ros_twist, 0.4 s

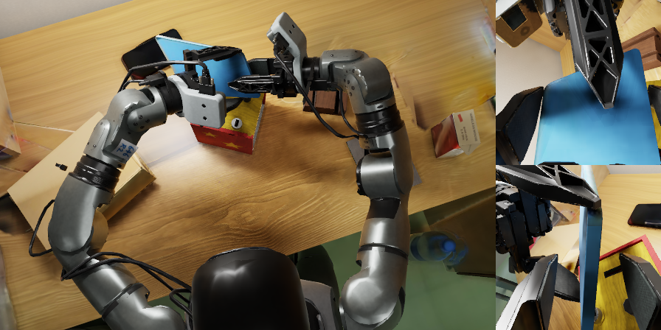R 379 -21 222, 23 93 -30, 69 -37 -62, 44. L 377 -13 229, 30 -88 -36, -66 9 -74, 79. Camera 97 10 942, 19 -3 -98, -15 -99 0

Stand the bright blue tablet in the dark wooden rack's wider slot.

right_twist: {linear: {x: 0.001, y: 0.012, z: -0.005}, angular: {x: 0.00, y: 0.00, z: 0.00}}
right_gripper: {position: 0.043}
left_twist: {linear: {x: 0.000, y: 0.000, z: 0.000}, angular: {x: 0.00, y: 0.00, z: 0.00}}
left_gripper: {position: 0.039}
